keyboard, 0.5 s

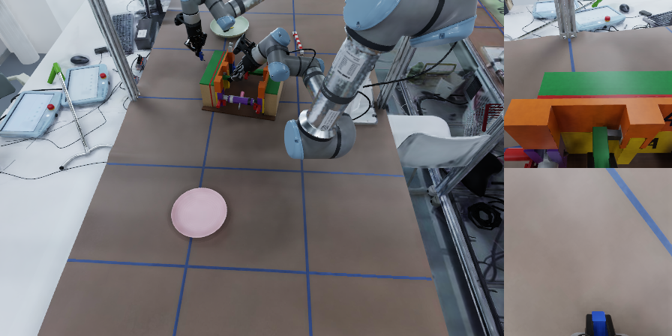R -279 958 1402, 0 100 0, 68 0 73, 14. L -96 903 1135, -67 73 14, 20 0 98, 17. Camera 1026, 0 82 58, 100 0 0

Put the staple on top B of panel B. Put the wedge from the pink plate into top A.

R> x14 L> a1 s1 z19
